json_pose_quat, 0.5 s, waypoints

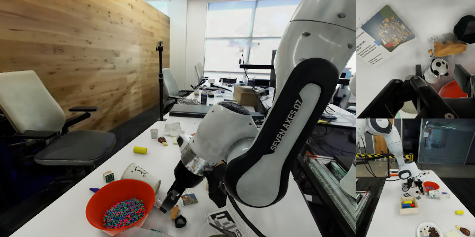R 585 210 28, 45 0 -89, 6 100 3, 50. Camera 441 585 430, 28 -90 -33, -95 -30 1
{"arm": {"position": [0.585, 0.210, 0.028], "rotation": [0.231, 0.033, 0.972, 0.008], "gripper": 0.050}}

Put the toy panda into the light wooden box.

{"arm": {"position": [0.597, 0.210, 0.018], "rotation": [0.243, 0.037, 0.969, 0.006], "gripper": 0.010}}
